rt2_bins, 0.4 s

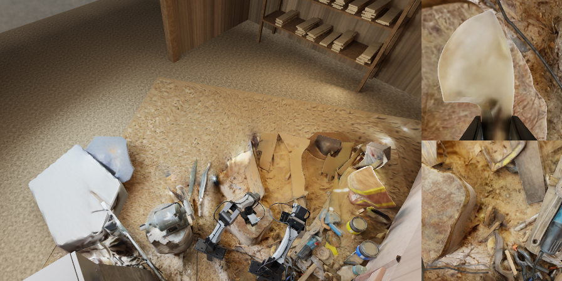R 275 -240 329, 47 -1 -88, -1 -100 0, 98. L 262 6 70, -36 -18 -91, -74 66 16, 21. Camera -429 22 1846, 57 23 -79, 37 -93 0

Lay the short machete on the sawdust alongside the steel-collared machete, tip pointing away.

0 128 128 128 128 128 128 0 145 126 112 113 157 160 255
